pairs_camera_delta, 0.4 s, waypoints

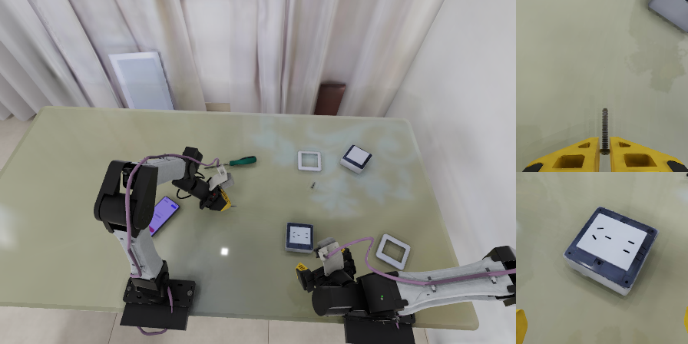R 164 241 779, -33 -28 90, 91 -35 23, 93. L -102 106 930, 74 49 46, 18 51 -84, 6. Camera 895, 0 -54 -84

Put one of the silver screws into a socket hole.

R: rotation rx=+0.0 ry=-0.1 rz=+0.1 grip=+1 | L: position x=+53 y=-6 z=-12 rotation rx=-25.5 ry=-20.0 rz=-5.1 grip=-6
